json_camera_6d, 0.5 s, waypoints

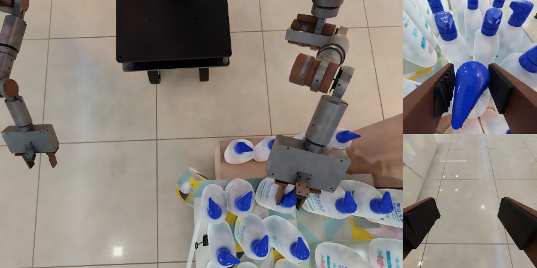R -559 102 952, 3 84 54, -100 4 0, 72. L 199 150 617, -18 86 49, -97 -23 4, 38. Base. Camera 861, 0 -19 -98
{"right": {"position": [-0.559, 0.102, 0.952], "rotation": [0.026, 0.541, -0.840, -0.999, 0.041, -0.004], "gripper": 0.072}, "left": {"position": [0.199, 0.150, 0.617], "rotation": [-0.144, 0.465, -0.874, -0.972, -0.230, 0.038], "gripper": 0.038}, "base": [0.000, 0.000, 0.000]}

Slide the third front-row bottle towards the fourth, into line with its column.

{"right": {"position": [-0.559, 0.102, 0.953], "rotation": [0.026, 0.542, -0.840, -0.999, 0.041, -0.004], "gripper": 0.072}, "left": {"position": [0.202, 0.147, 0.610], "rotation": [-0.145, 0.479, -0.866, -0.972, -0.232, 0.034], "gripper": 0.026}, "base": [0.000, 0.000, 0.001]}
